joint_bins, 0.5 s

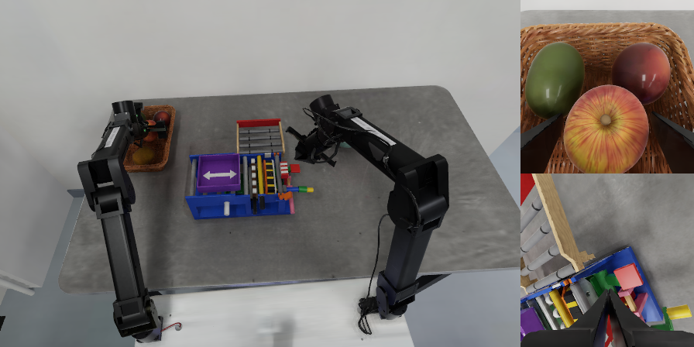R joints 16 106 90 -48 -21 53, 412 -123 140, 27 41 -87, -45 -75 -49, 0. L joints 8 145 124 -23 9 7, 654 377 50, 69 -3 -72, -5 -100 0, 86. Camera -134 23 865, 57 -4 -82, -8 -100 -1

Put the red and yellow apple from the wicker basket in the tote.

128 128 128 128 128 128 0 129 127 125 130 130 129 131
